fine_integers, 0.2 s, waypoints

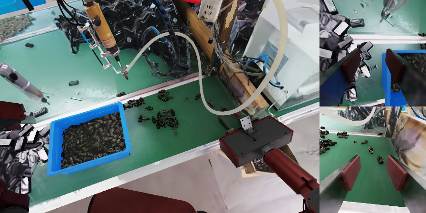R 504 -299 43, 77 47 -42, 54 -84 5, 45. L 359 307 122, 41 2 -91, 43 -88 18, 45. Camera 226 -174 543, 49 18 -85, 19 -98 -9
50372,-29852,4293,-23357,-7304,-15127,4492,35856,30732,12195,29020,7284,6365,4457

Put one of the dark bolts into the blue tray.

51363,-31394,4056,-23321,-6197,-15443,4500,35854,30837,12066,29111,7456,6223,4528
